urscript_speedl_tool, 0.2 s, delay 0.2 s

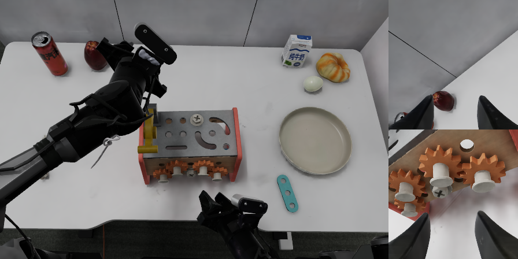R 62 735 159, -39 48 78, 80 60 4, 39. L -99 521 400, -1 53 85, 75 57 -34, 38. Camera 851, 2 91 41, 100 -3 0

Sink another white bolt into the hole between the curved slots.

speedl(in_tool([0.000, 0.000, 0.000, 0.00, 0.00, 0.00]), a=5) # right
rq_move(157) # right
speedl(in_tool([-0.115, -0.007, 0.027, -0.03, -0.26, 0.43]), a=5) # left
rq_move(157) # left
